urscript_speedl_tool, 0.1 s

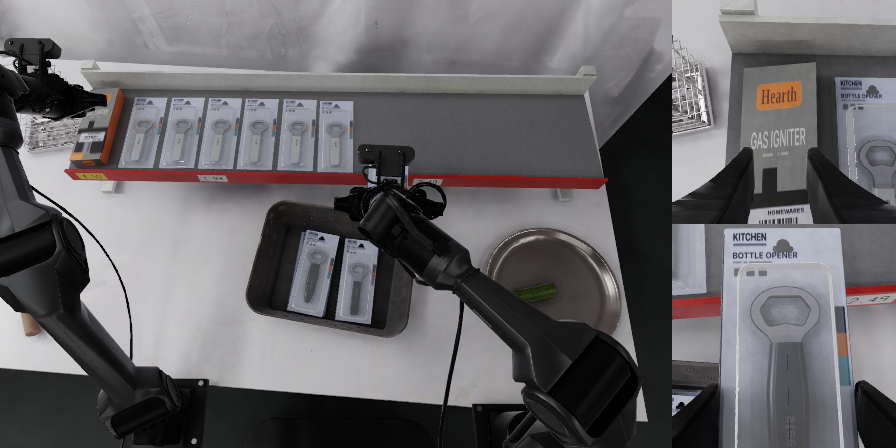R 77 680 338, 9 84 53, 100 -4 -9, 68. L -477 667 533, 3 84 55, 100 -1 -3, 27. Camera 881, -1 92 40, 100 1 0

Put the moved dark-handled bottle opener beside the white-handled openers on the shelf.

speedl(in_tool([0.108, 0.022, 0.108, 0.05, -0.05, -0.04]), a=5) # right
rq_move(95) # right
speedl(in_tool([0.000, 0.000, 0.000, 0.00, 0.00, 0.00]), a=5) # left
rq_move(186) # left
